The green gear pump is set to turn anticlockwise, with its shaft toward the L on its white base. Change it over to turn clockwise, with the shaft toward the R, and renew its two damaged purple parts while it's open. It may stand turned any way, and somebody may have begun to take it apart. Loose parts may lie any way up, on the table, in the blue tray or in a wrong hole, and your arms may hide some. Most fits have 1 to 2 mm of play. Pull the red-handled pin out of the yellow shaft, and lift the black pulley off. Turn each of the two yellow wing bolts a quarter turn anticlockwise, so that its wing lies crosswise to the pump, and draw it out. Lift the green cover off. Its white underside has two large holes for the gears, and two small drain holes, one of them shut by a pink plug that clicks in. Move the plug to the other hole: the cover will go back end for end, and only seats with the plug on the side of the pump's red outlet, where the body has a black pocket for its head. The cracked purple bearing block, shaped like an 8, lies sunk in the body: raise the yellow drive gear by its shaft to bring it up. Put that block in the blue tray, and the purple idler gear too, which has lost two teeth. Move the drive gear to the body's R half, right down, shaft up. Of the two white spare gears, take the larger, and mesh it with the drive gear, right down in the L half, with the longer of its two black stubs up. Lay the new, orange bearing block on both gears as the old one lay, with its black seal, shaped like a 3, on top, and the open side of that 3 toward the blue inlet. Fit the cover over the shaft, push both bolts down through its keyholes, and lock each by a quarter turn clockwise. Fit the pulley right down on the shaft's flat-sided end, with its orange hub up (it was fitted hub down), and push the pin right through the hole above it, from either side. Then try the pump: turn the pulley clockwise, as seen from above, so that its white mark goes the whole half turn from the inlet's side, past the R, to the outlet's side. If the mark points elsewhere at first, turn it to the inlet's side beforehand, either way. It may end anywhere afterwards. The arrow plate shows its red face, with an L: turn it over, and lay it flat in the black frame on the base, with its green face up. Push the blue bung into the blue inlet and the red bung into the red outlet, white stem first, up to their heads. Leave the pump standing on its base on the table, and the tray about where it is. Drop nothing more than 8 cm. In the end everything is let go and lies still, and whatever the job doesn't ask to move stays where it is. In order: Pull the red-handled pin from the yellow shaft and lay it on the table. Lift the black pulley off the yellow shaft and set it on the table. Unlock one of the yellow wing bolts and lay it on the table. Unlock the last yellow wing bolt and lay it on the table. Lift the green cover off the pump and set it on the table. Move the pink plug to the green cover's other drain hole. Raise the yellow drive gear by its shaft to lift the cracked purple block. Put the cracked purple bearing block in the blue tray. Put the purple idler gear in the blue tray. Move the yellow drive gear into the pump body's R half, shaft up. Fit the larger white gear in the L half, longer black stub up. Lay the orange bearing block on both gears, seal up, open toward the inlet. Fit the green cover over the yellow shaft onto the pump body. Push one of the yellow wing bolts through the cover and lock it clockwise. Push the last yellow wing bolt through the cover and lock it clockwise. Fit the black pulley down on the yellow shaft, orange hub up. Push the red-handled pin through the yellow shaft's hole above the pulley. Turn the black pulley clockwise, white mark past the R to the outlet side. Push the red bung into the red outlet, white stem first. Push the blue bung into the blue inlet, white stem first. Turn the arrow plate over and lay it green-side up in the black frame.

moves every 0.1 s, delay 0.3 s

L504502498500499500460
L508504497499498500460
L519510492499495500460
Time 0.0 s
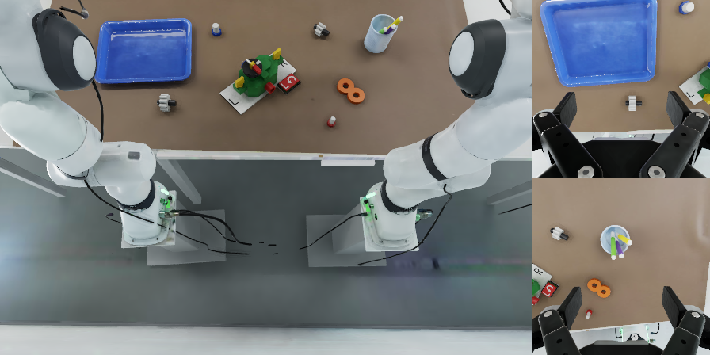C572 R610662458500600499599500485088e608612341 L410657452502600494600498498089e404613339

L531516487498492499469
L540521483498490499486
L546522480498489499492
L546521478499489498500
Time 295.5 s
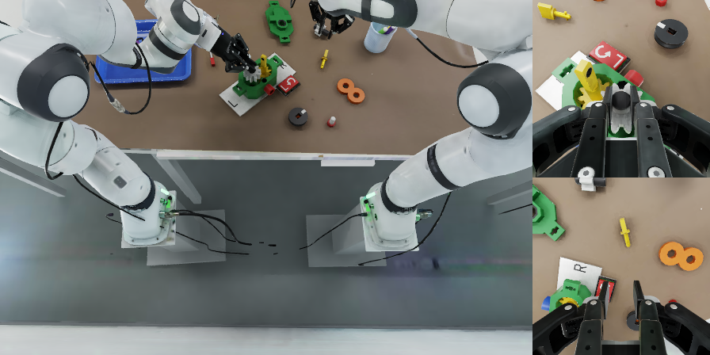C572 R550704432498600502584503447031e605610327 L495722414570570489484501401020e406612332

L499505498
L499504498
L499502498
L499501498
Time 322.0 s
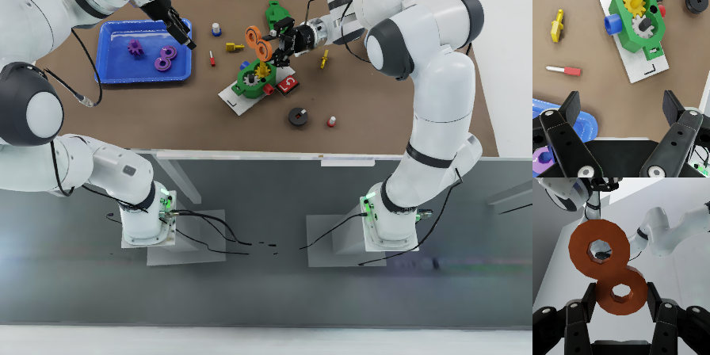C572 R501692407424466444495588453059e581632369 L451702423553584490536467412082e396612316

L519488491480481489500
L518488491480481489500
L518489490480482489500
L518490488480482489500
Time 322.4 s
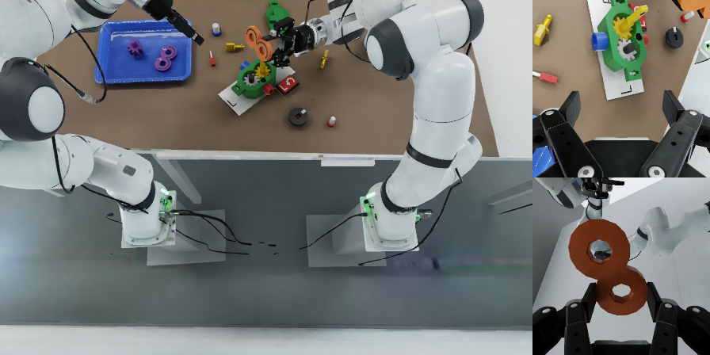C572 R501692407424466444495588453059e581632369 L457698422565575487545448427082e396611317

L518490486480482489500
L518490486480482489500
L518489485480482489500
L518488484480482489500
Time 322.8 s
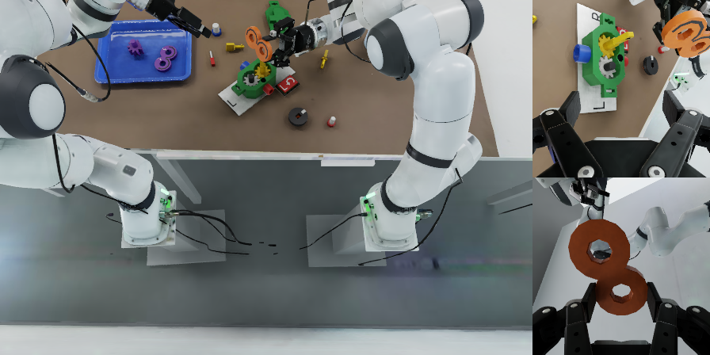C572 R501692407425466444495588453059e581632369 L463695422575565487550432447082e396611318

L519487483480482489500
L519486482481481489500
L520485481482481489500
L520484480482481489500
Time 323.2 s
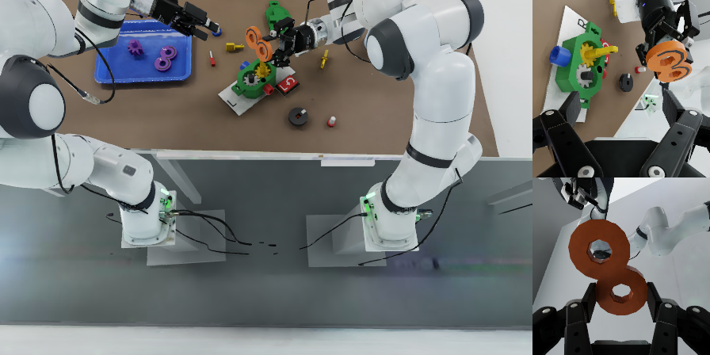C572 R501692407425466444495588454059e581632369 L469692421584553490548418470082e396611317

L520484478482481489500
L519484478482481490500
L518487479485485492500
L517490480489489494500
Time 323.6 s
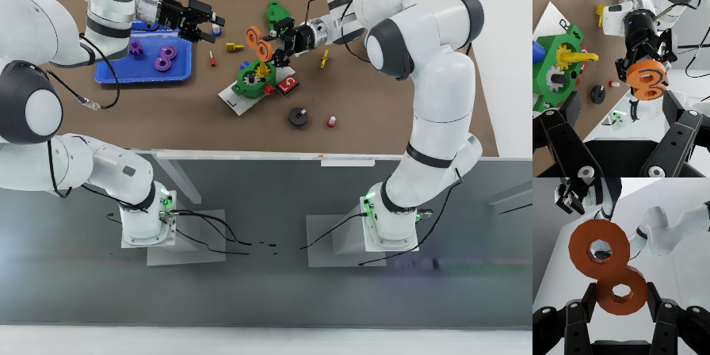C572 R501692407425466444495588454058e581632369 L474690421591542497541409491082e395612315

L515493483492492496500
L512494485493493497500
L509495486495495498500
L509495486496497499500
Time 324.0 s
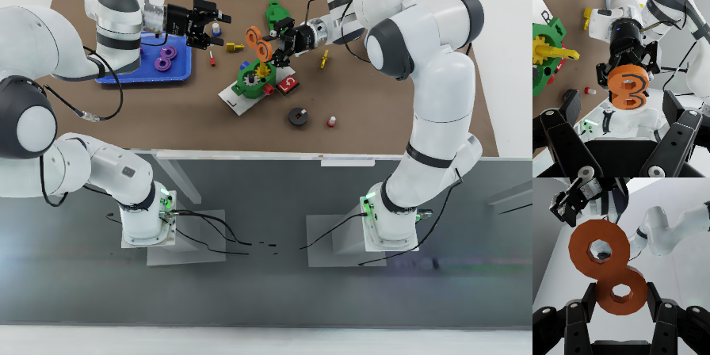C572 R501692407425466444495588454058e581632369 L480687419594533505533406509082e394612311

L509496487497498500500
L510497487498498500500
L509497488
L506497488
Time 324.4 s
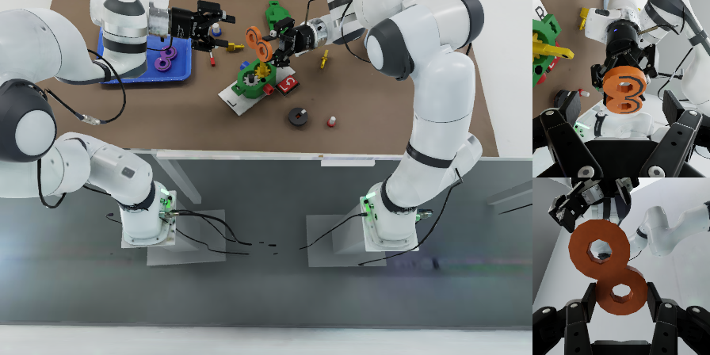C572 R501692407425466444495588454058e581632369 L483688419594532507531406513082e394612311

L504497488
L502497489
L502497489
L502497489
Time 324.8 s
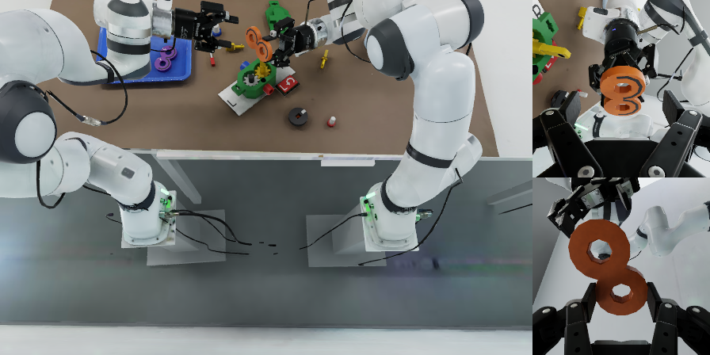C572 R501692407425466444495588454058e581632369 L485688418594532508531406513082e394612311

L502497489
L502497489
L501496489
L500495491
L499495493
L499496496
L499498497
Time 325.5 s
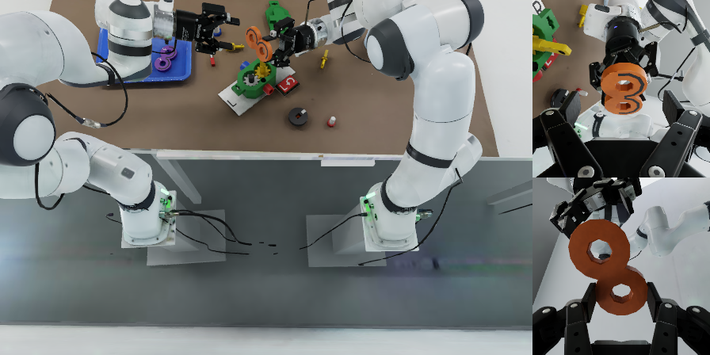C572 R501692407425466444495588454058e581632369 L485688417594532508531406515082e394612310

L500498498
L500498498
L500498498
L500498498
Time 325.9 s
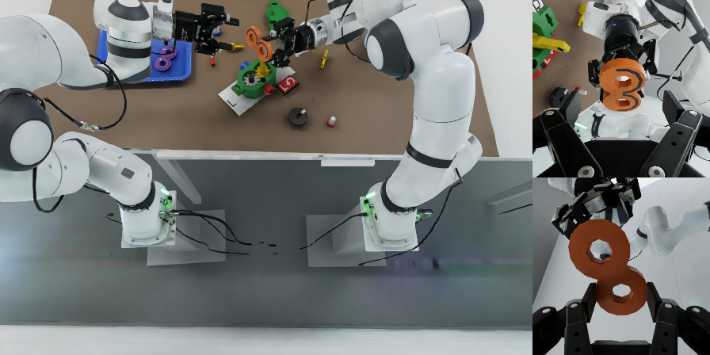C572 R501692407425466444495588454058e581632369 L485687416594532508531406515082e393613308

L500498498
L500498498
L500498498
L499499499
L499499499
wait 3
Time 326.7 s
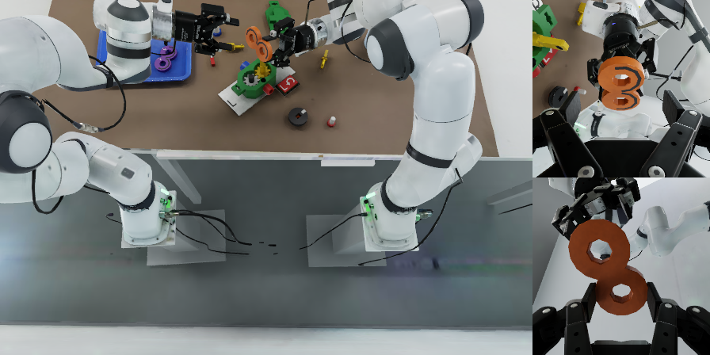C572 R501692407425466444495588454058e581632369 L485687416594532508531406515082e393613307

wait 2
L505502501
L510504501
L517506502
L520508503
L520510504
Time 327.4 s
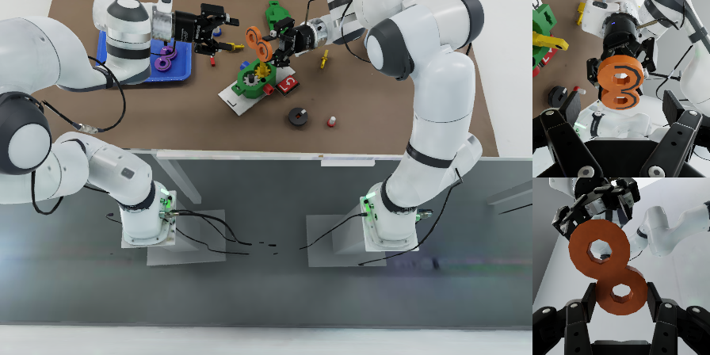C572 R501692407425466444495588454058e581632369 L486687415594532508531406515082e393613307

L516511506
L514512508
L513513510
L513513510
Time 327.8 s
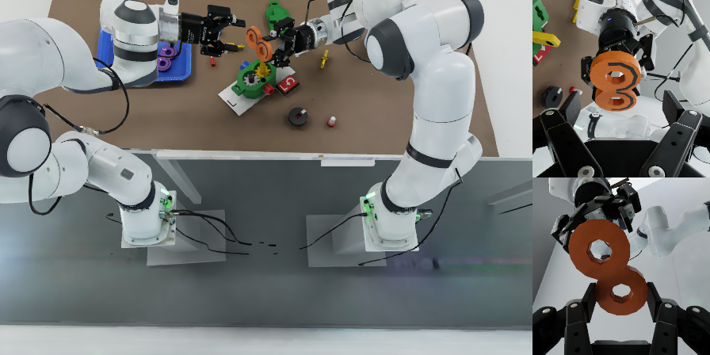C572 R501692407425466444495588454058e581632369 L490686414594532509530406516082e393613307

L513512511
L513511512
L514510513503502501500
L512509513503502501500
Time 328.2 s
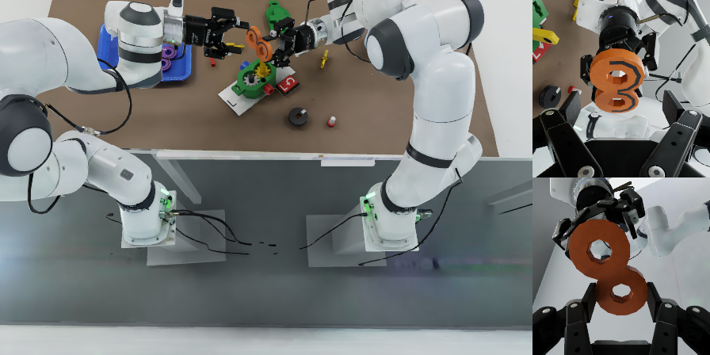C572 R501692407425466444495588454058e581632369 L492688413594532509530406517082e394613308

L510509513503502501500
L508508512
L507508512
L507508512
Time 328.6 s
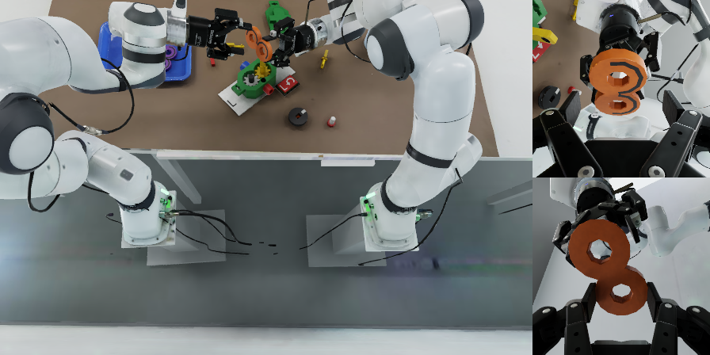C572 R501692407425466444495588454058e581632369 L494688413594532509531406517082e394612309

L507508512
L507508512
L507508512
L507508512
L506508510
L505509508
L503507504
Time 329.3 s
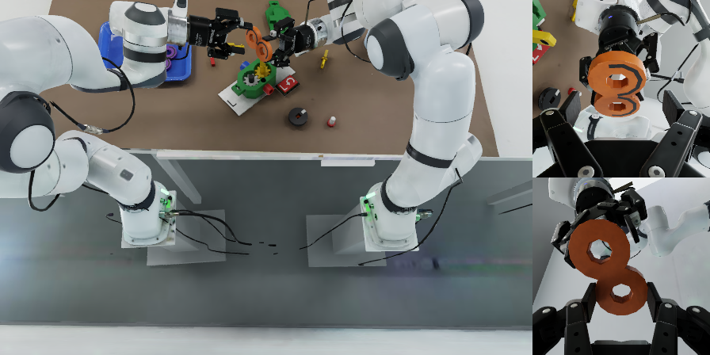C572 R501692407425466444495588454058e581632369 L494688414594532509530406515082e395612310

L502504502
L500502500
hold
L499502498
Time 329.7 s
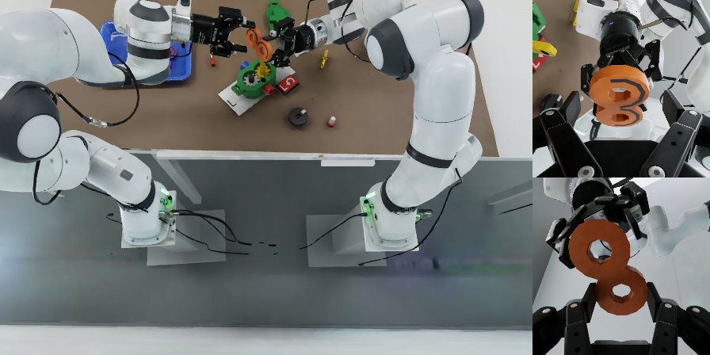C572 R501692407425466444495588454058e581632369 L496690417594533508531406514082e397612314

L499502498
L499502498
L499502498
L499502498
L499502498
L499502498
L499502498
L499501498
L499501498
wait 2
L500499499500500499460
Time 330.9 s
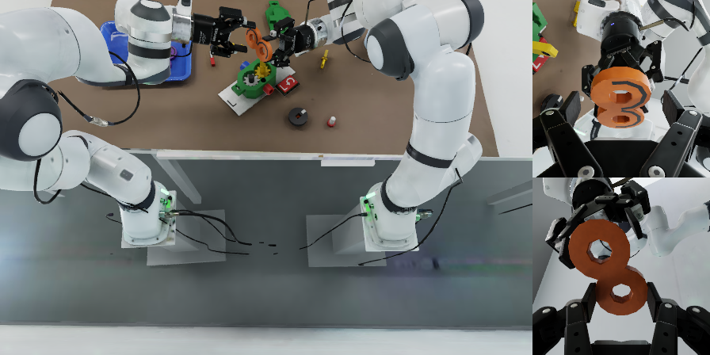C572 R501692407425466444495588454058e581632369 L496691417594533508532406514082e397612314

L500499499500500499460
L499499499500500499460
L499500498500500499460
L500499499500500500460
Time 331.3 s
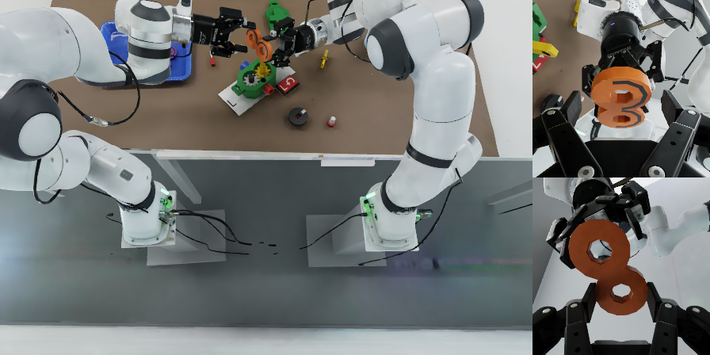C572 R501692407425466444495589454058e581632369 L496691417594533509531406514063e397612314

L500499499500500500460
L500499499500500500460
hold
hold
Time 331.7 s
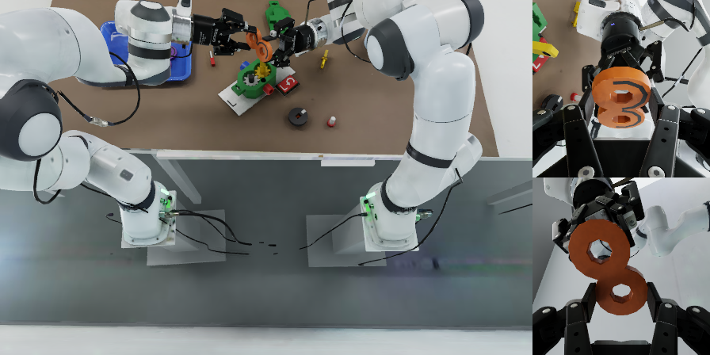C572 R501692407425467443495589454058e581632369 L496691417594532509531406514058e397612314

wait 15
R499499501500500500514
R499499501500500500513
R499499501500500500513
R499499501500500500510
L497499501
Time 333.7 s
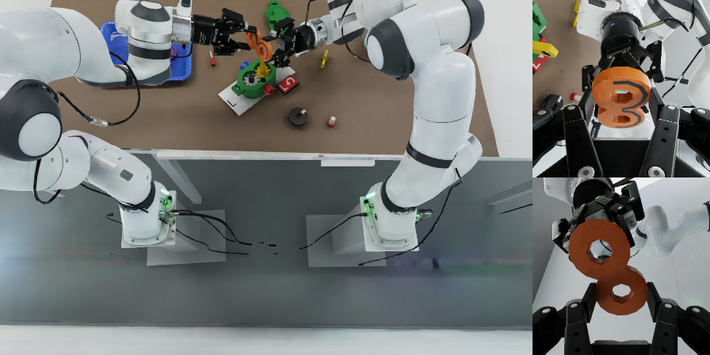C572 R501692407425467444495589454061e581632369 L496691417594532509531406514058e397612314

L496498502
L496498502
L496498502
L496498502
